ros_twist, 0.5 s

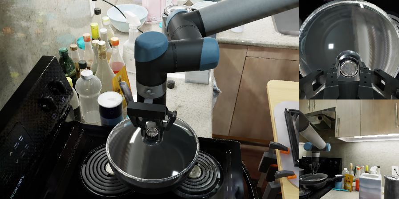R 563 319 198, -2 0 -100, 100 0 -2, 32. Camera 456 949 860, 14 -75 -65, -98 -18 0

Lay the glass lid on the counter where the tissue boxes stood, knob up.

twist: {linear: {x: 0.000, y: 0.001, z: 0.001}, angular: {x: 0.00, y: 0.00, z: 0.00}}
gripper: {position: 0.000}
